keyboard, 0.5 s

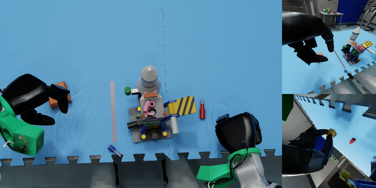R 240 958 196, 41 86 29, -57 0 82, 7, tips -1 76 131, -1 91 129, -43 38 56. L -186 849 209, 34 93 -15, -73 16 -67, 23, tips 11 -71 132, 9 -98 133, -37 -38 67. Camera 1040, 0 96 29, 100 0 0

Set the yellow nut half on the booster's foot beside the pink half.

R> a49 r59 s12 q19 l1 x6 L> z6
